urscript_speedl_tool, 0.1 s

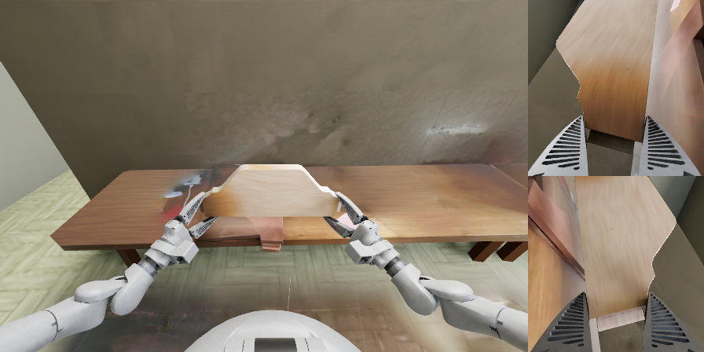R 243 535 551, -48 -8 87, 23 -97 3, 98. L -201 536 552, 48 -8 87, 23 97 -4, 99. Base. Camera 675, 0 59 81, 100 0 0

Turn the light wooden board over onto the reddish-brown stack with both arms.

speedl(in_tool([0.000, 0.000, 0.000, 0.00, 0.00, 0.00]), a=5) # right
rq_move(68) # right
speedl(in_tool([0.000, 0.000, 0.000, 0.00, 0.00, 0.00]), a=5) # left
rq_move(68) # left
set_base([-0.013, 0.049, 0.02])
